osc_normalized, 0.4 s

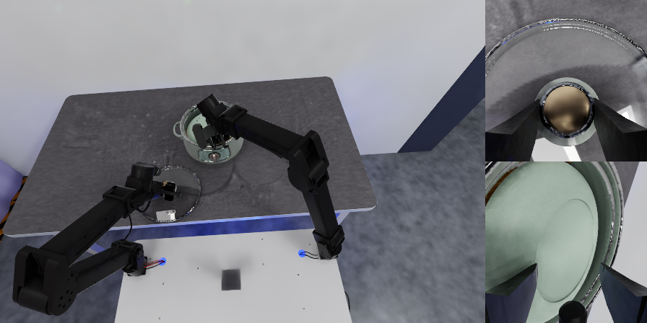R 435 41 170, 66 26 -71, 65 28 70, 54. L 252 225 57, 57 -18 -80, -30 -95 0, 46. Camera -199 -40 860, 55 -2 -83, -7 -100 -3

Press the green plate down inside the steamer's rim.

[0.000, 0.003, -0.056, 0.001, -0.013, 0.000, -0.24, 0.024, 0.066, 0.324, -0.001, 0.018, -0.025, 0.99]
